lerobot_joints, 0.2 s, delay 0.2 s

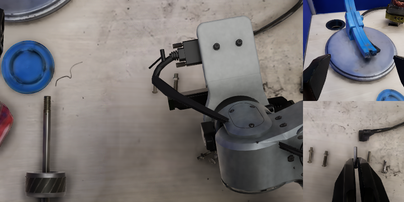R joints -33 -14 22 -20 105 67 -90, 231 -46 41, 43 11 -89, 19 -98 -3, 3. L joints -3 8 32 -31 -1 37 -43, 286 224 92, 93 -21 -31, -22 -98 2, 82. Camera 172 -2 694, 5 4 -100, 5 -100 -4
{"right_j1.pos": -32.8, "right_j2.pos": -14.2, "right_j3.pos": 22.1, "right_j4.pos": -19.9, "right_j5.pos": 105.0, "right_j6.pos": 67.1, "right_j7.pos": -89.8, "right_grip.pos": 4, "left_j1.pos": -2.7, "left_j2.pos": 7.7, "left_j3.pos": 31.6, "left_j4.pos": -30.7, "left_j5.pos": -1.2, "left_j6.pos": 37.0, "left_j7.pos": -42.7, "left_grip.pos": 100}

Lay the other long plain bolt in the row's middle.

{"right_j1.pos": -36.9, "right_j2.pos": -19.1, "right_j3.pos": 37.1, "right_j4.pos": -15.6, "right_j5.pos": 104.2, "right_j6.pos": 45.0, "right_j7.pos": -89.0, "right_grip.pos": 0, "left_j1.pos": -2.7, "left_j2.pos": 7.7, "left_j3.pos": 31.6, "left_j4.pos": -30.7, "left_j5.pos": -1.2, "left_j6.pos": 37.0, "left_j7.pos": -42.7, "left_grip.pos": 100}
